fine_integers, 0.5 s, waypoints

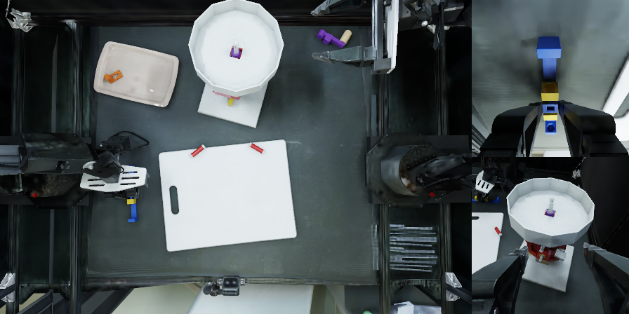R 233 -151 298, 0 94 -34, 99 4 10, 61. L -69 274 22, -42 -3 -91, 5 -100 1, 18. Camera 15 -8 701, 3 -1 -100, 0 -100 1
23324,-15127,29764,-13899,-15543,-10936,6109,-6880,27404,2191,30518,754,-6660,1766

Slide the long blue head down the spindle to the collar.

23318,-15124,29762,-13883,-15557,-10937,6160,-5105,25803,10393,29952,3350,-6635,0
